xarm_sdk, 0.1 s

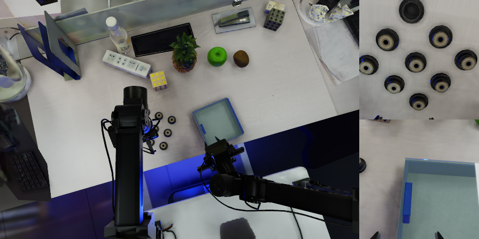R 266 10 92, 86 11 -51, 16 -98 7, 39. L 370 215 143, -2 1 -100, 99 11 -1, 31. Camera 274 132 882, 13 -4 -99, -26 -96 1
right.set_servo_cartesian([265.7, 10.3, 91.5, 172.2, -59.2, 16.2])
right.set_gripper_position(377)
left.set_servo_cartesian([369.8, 214.7, 142.8, -179.2, -0.4, 96.6])
left.set_gripper_position(300)

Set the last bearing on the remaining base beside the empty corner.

right.set_servo_cartesian([266.5, 14.8, 116.1, 178.6, -62.5, 9.2])
right.set_gripper_position(385)
left.set_servo_cartesian([369.9, 214.6, 142.6, -179.1, -0.4, 96.6])
left.set_gripper_position(305)
